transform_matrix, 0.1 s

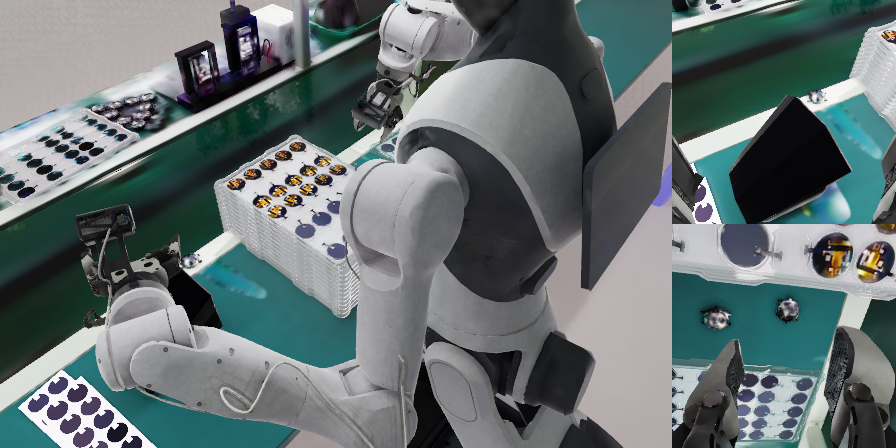R 346 -143 272, 13 23 -96, 97 18 18, 55. L 353 446 351, 89 -38 -26, -39 -92 -2, 121. Camera -237 624 937, 47 -52 -71, -74 -67 0
right matrix: -0.219 0.967 0.133 0.346 0.955 0.184 0.235 -0.143 0.202 0.178 -0.963 0.272; gripper: 0.055
left matrix: 0.237 -0.394 0.888 0.353 -0.118 -0.919 -0.376 0.446 0.964 -0.016 -0.264 0.351; gripper: 0.121

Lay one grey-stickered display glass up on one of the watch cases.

right matrix: -0.354 0.932 0.081 0.337 0.927 0.338 0.161 -0.123 0.123 0.132 -0.984 0.261
